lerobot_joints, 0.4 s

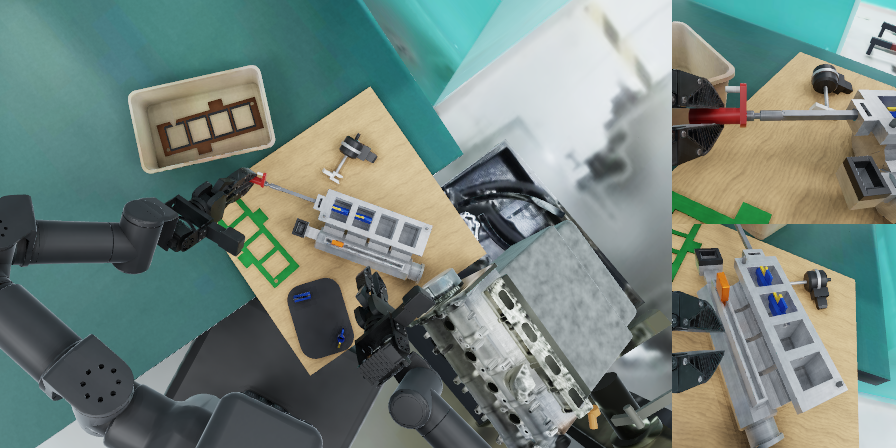R joints -33 -56 75 -132 -108 -5 -55, 350 -55 140, 47 36 -80, -8 -89 -45, 19. L joints -63 79 -112 -123 9 30 16, 405 289 96, 71 -22 -66, -70 -12 -71, 16. Camera 356 33 1532, 4 3 -100, 50 -87 0
{"right_j1.pos": -33.3, "right_j2.pos": -56.2, "right_j3.pos": 74.9, "right_j4.pos": -132.3, "right_j5.pos": -108.1, "right_j6.pos": -4.7, "right_j7.pos": -55.5, "right_grip.pos": 18, "left_j1.pos": -63.1, "left_j2.pos": 79.2, "left_j3.pos": -112.2, "left_j4.pos": -123.5, "left_j5.pos": 9.4, "left_j6.pos": 30.1, "left_j7.pos": 16.1, "left_grip.pos": 15}

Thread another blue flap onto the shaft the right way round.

{"right_j1.pos": -27.3, "right_j2.pos": -62.6, "right_j3.pos": 78.4, "right_j4.pos": -134.3, "right_j5.pos": -87.0, "right_j6.pos": 0.5, "right_j7.pos": -48.2, "right_grip.pos": 19, "left_j1.pos": -63.1, "left_j2.pos": 79.2, "left_j3.pos": -112.2, "left_j4.pos": -123.5, "left_j5.pos": 9.4, "left_j6.pos": 30.1, "left_j7.pos": 16.1, "left_grip.pos": 0}
